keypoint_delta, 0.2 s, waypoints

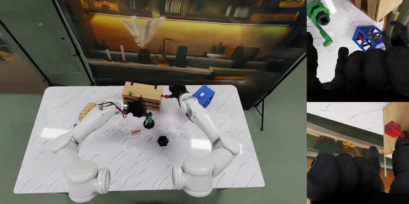R 129 1120 708, -62 77 13, -20 0 -98, 35, tips -5 -122 194, 0 -179 195, 10 -130 121, 20 -128 110, 29 -125 98. L -52 1099 545, 16 97 19, 96 -20 21, 48, tips -53 126 184, -50 195 185, -16 137 116, -2 136 108, 9 134 100. Camera 1298, 0 87 50, 100 0 0

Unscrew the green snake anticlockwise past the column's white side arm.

R500500500501500504499500495t500500500 L529501488491507484497497510t503503500i503498500
